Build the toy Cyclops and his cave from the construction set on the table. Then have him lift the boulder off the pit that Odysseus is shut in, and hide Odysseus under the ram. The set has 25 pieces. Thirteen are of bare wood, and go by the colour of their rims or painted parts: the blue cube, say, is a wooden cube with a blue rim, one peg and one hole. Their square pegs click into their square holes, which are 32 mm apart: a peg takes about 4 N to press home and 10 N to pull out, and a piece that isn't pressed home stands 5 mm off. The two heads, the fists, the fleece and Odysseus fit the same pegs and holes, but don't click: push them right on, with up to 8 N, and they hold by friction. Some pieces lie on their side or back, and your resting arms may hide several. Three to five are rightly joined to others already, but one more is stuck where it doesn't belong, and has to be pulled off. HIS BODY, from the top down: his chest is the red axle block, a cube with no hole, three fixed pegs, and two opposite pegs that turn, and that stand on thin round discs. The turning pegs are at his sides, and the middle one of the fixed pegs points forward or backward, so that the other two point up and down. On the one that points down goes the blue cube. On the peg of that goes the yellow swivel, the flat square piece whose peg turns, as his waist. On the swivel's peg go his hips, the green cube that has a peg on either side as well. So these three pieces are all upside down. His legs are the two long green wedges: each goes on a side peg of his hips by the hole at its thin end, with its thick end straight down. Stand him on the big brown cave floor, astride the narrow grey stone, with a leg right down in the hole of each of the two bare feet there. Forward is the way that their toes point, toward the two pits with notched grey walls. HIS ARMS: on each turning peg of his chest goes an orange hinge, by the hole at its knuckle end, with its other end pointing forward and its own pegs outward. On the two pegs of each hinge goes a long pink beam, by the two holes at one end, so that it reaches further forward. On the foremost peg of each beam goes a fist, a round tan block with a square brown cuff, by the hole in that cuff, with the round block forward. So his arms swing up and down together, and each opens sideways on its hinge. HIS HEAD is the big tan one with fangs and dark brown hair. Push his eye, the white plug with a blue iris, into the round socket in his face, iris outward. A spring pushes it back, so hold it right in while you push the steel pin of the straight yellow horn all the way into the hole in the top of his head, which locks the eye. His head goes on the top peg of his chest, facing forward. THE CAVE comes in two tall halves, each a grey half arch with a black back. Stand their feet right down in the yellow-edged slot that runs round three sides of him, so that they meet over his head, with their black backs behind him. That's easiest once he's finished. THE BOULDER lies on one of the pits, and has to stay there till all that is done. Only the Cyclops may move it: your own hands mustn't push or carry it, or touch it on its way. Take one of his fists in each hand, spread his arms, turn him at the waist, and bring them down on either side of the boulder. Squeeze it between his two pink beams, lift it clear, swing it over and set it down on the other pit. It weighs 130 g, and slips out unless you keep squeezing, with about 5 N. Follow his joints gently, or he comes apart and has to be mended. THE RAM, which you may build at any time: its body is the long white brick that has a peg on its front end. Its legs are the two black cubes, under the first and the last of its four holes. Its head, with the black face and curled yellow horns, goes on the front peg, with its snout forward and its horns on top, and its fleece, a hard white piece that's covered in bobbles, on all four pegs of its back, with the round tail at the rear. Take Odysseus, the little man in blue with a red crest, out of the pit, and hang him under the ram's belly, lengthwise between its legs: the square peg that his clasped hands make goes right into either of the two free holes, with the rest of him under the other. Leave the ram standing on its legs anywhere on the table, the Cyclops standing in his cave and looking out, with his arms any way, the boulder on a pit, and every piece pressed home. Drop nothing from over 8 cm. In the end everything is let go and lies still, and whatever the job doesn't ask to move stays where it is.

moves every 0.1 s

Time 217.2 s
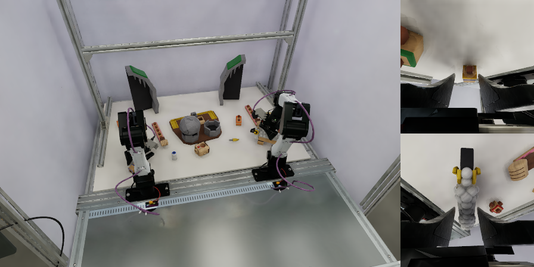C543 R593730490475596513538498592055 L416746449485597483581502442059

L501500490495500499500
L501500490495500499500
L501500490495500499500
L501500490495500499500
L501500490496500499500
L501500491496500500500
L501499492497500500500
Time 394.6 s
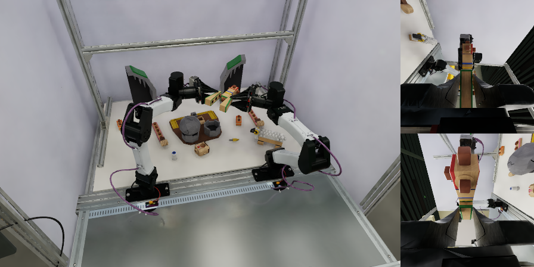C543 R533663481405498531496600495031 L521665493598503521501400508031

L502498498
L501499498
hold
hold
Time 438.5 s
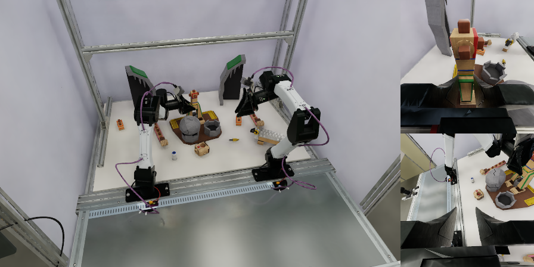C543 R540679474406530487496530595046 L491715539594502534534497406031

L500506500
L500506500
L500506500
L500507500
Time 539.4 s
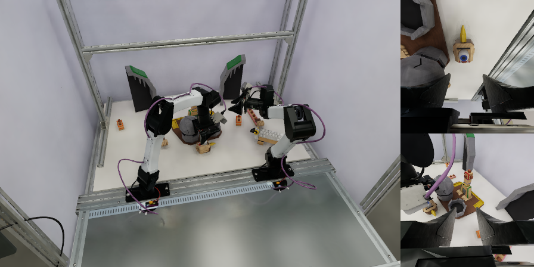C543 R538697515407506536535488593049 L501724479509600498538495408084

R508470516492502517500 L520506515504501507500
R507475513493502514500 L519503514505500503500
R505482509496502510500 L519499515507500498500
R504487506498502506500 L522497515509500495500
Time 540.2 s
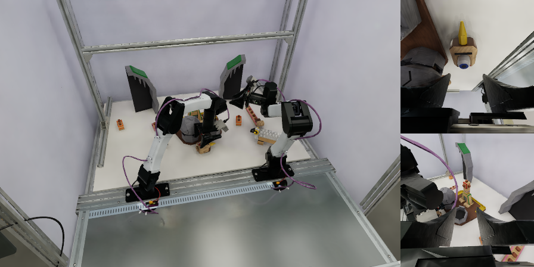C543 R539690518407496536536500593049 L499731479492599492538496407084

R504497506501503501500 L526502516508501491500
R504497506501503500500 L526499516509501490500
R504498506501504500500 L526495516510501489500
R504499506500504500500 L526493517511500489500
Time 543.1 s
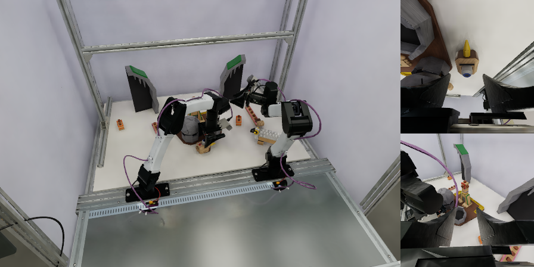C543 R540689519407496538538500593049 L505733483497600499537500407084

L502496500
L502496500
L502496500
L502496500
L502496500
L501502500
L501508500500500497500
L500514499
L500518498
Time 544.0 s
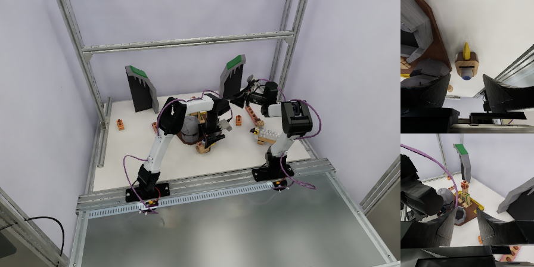C543 R540689519408496538538500593049 L505735483498600499537499407084

L500513499
L500513501
L499512502
L498514501
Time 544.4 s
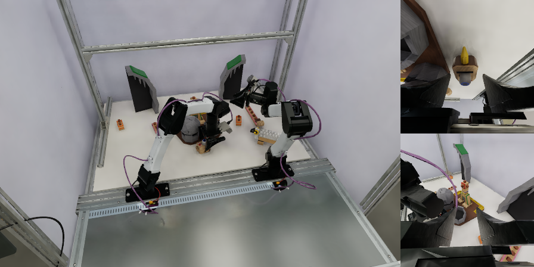C543 R540689519408496538538500593049 L506738482499600498537499407084

L497511500
L498510501
L497511501
L496513501
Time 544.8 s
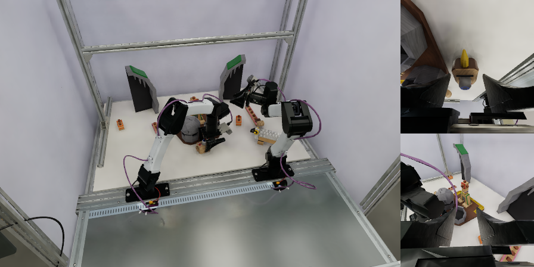C543 R540689519408496538538500593049 L506741482500600499537499407084

L496514500
L497511500
L497509500
L497507500
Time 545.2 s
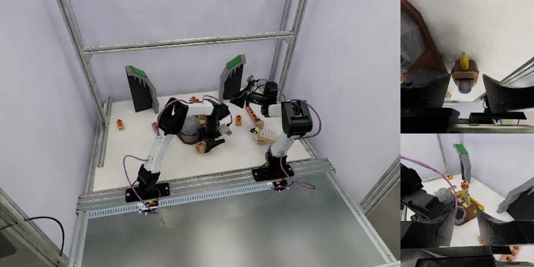C543 R540689519408496538538500593049 L506742482500600499537499407084

L496507500
L496506500
L495506500
L495506499
L496506499
L496506499
L496506499
L495506499
L495506499
L496506499
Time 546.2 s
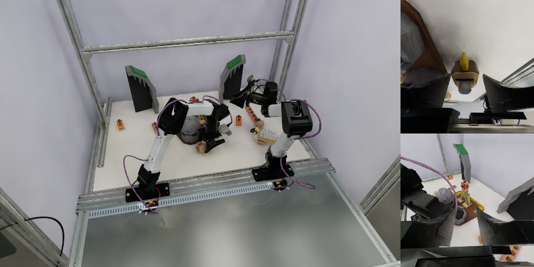C543 R540689519408496538538500593049 L506743482500600499537499407084

L497505499
L497505500
L497505500
L497505499
L497505499
L497505499
L497505499
L497505499
L497504499
L498503500
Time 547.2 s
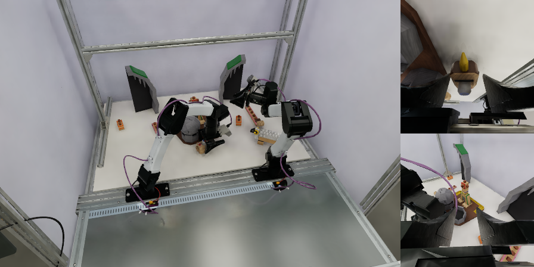C543 R540689519408496538538500593049 L506743482500600499537499407084

L499502500
L499502501
L499502501
L499502501
L499502500
L499502500
L499502500
L499502500
L499502500
L499502500
hold
L499501500
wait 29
L500500500500499500460
L500500500500499500460
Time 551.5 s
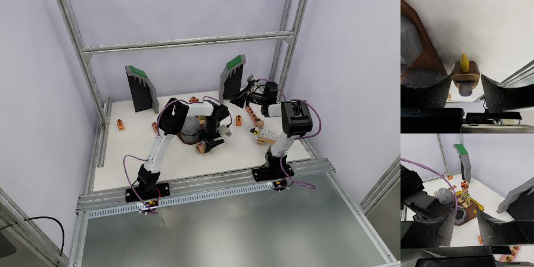C543 R540689519408496538538500593049 L506744482500600499536499407073

L500500500500499500460
L500500500500499500460
L500500500500499500460
L500500500500499500460
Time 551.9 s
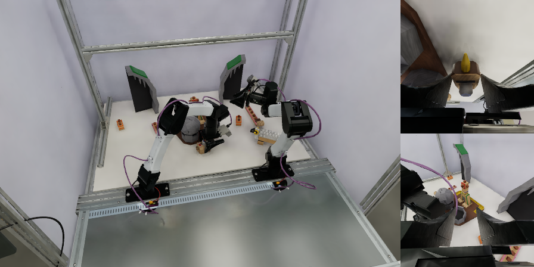C543 R540689519408496538538500593049 L506744482500600499537499407072

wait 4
L501488502
L501476503501499499490
L502461507504497498490
L503448509506496496490
L503436513510494494490
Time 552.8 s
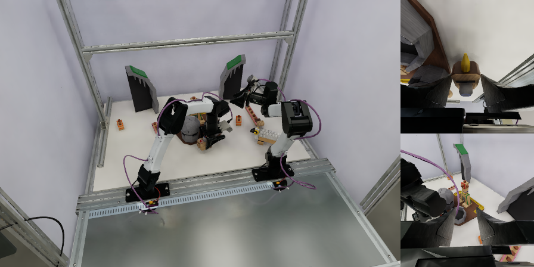C543 R540689519408496538538500593049 L507738485502600501538500408072

L502425517513492493490
L501416520516491491490
L498431515514492493490
L496431514514492493490
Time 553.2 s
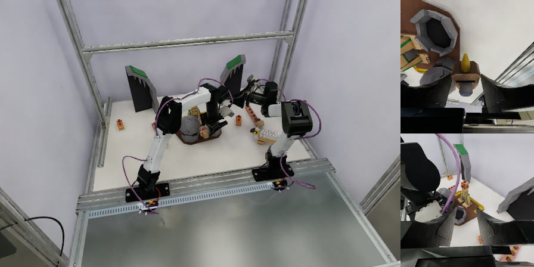C543 R540689519408496538538500593049 L510720492510599513545507411072

L494434513514491494490
L496428518516489492490
L494431521519487491490
L491439520519486492490
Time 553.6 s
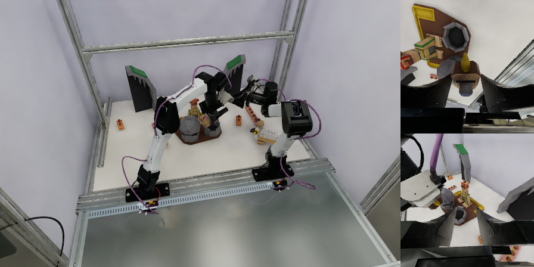C543 R540689519408496538538500593049 L511704497517595526553513416072

L486450519519484493490
L486451521521483492490
L486448524525481489490
L487446528527480488490
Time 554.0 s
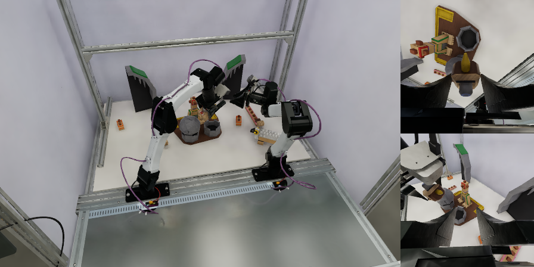C543 R540689519408496538538500593049 L508698501515592537563520425072

L487449530528480487490
L489450532529479487490
L489452532529479487490
L489450533529478487490
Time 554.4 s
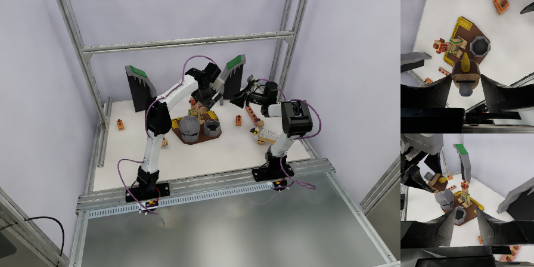C543 R540689519408496538538500593049 L504691507513583555575527440072

L489446534530478486490
L487444534531478486490
L486443532531478485490
L485442531531478485490
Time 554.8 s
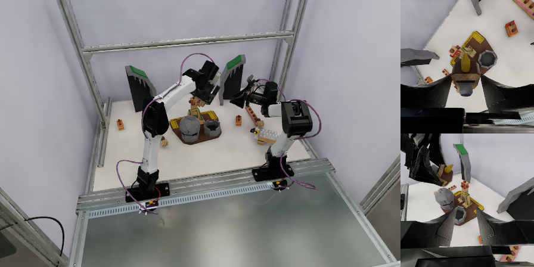C543 R540689519408496538538500593049 L501685516507569572587531461072

L485440531532477485490
L484438531532477485490
L483438530532477485490
L482438528532477484490
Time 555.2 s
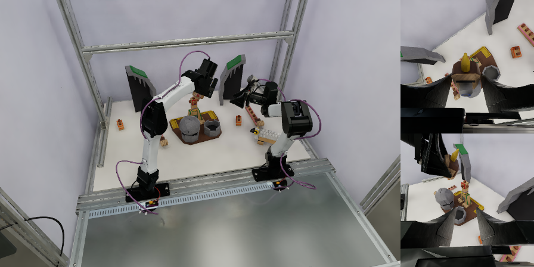C543 R540689519408496538538500593049 L498678524499553585593531482072

L481440526532477484490
L481441524532477484490
L482448521530478484490
L482454519529480484490
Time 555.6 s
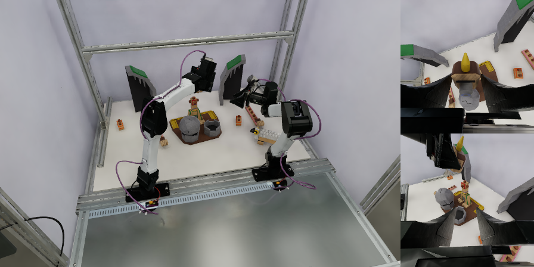C543 R540689519408496538538500593049 L496674530489539592596526500072

L484468516527482485490
L485479514526483486490
L486483512525484486490
L488482511526485486490
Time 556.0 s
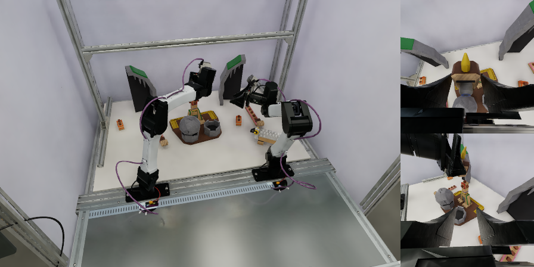C543 R540689519408496538538500593049 L493681536479527594596521516072

L488481511526486485490
L489484511525486486490
L490480508521489488490
L492483507519490489490
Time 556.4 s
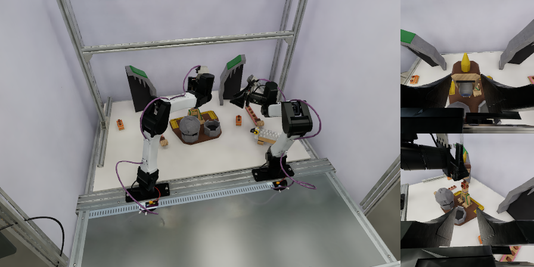C543 R540689519408496538538500593049 L491684538473515595596511526072

L493488505516491491490
L493493504514492493490
L494492503511493494490
L494491502510494495490
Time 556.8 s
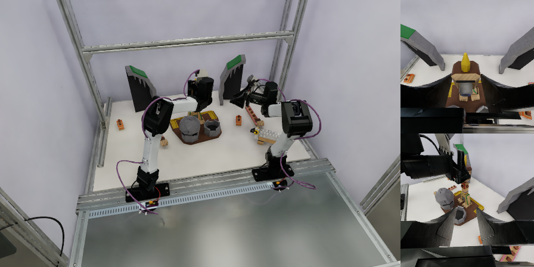C543 R540689519408496538538500593049 L491688540470510595595506530072

L494488500509495495490
L494489499509495495490
L494492499508495496490
L495493500507495496490
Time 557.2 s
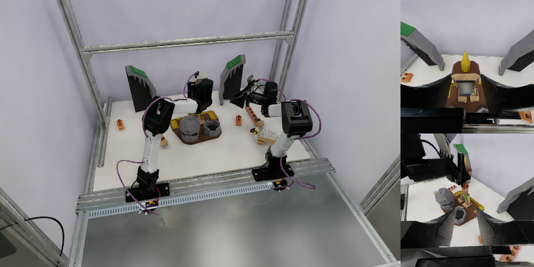C543 R540689519408496538538500593049 L490689540469508595595504531072

L495494500507496496490
L495494499506496497490
L496494498505497497490
L496494498504497498490
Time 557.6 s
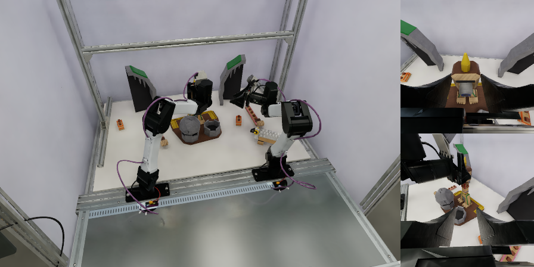C543 R540689519408496538538500593049 L490689540468506594595501532072

L497494498503497499490
L497494498503497499490
L496494498503497499490
L496494498503497499490
L497494498503497499490
L497494498503497499490
L497494498503497499490
L497494498503497499490
L497494498503497499490
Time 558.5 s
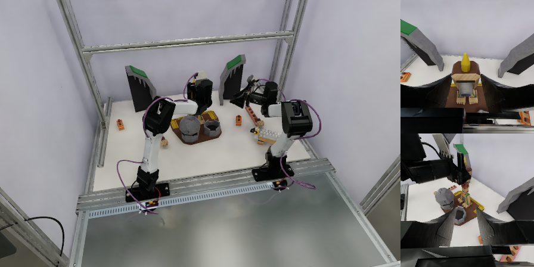C543 R540689519408496538538500593049 L490689540467505594594501533072

L497494498503497499490
L498494498503498499490
L500493499503499498490
L501493499
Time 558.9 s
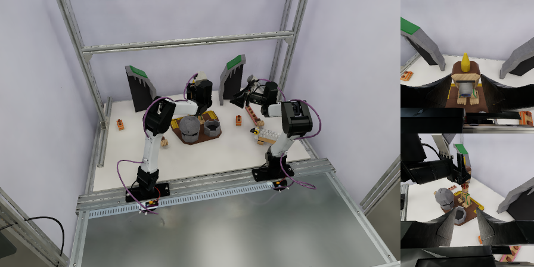C543 R540689519408496538538500593049 L489689540465504593594501535072

L501494499
L501494499
L502494499
L502494500
L502494500
L501496499
L501498498502501499490
